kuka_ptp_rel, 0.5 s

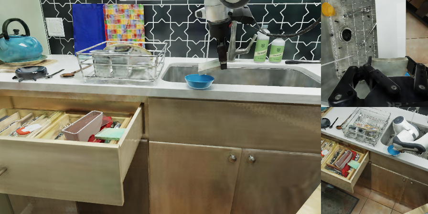R joints 3 1 4 -121 -20 120 -21, 540 -5 94, 1 -33 -94, -61 74 -27, 73. Camera 40 709 271, 71 -58 -39, -63 -78 0

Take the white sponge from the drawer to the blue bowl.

PTP_REL {A1 -0.78, A2 -4.93, A3 -11.07, A4 -10.51, A5 20.21, A6 9.50, A7 -27.63}
GRIP(49.1)
